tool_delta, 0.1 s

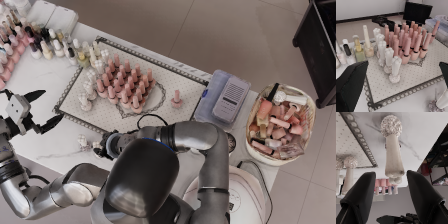R -178 1231 395, -56 78 28, -50 -4 -87, 36. L -300 1160 479, 75 23 62, 64 -4 -77, 82. Camera 1320, 0 93 37, 100 0 0

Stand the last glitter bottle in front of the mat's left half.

R496496465497499507501 L500500500
